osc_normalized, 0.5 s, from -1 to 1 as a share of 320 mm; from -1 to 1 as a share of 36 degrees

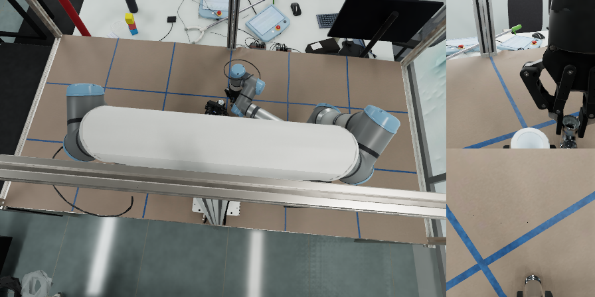R 549 -50 55, -5 1 -100, -55 -84 2, 26. L 512 29 80, 83 -29 -48, -35 -94 -3, 41. Camera -266 -24 1541, 32 1 -95, 8 -100 2

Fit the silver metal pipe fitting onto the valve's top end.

[0.000, 0.002, -0.015, 0.000, 0.000, 0.000, 1.00, 0.000, 0.000, -0.015, 0.000, 0.000, 0.000, 0.97]
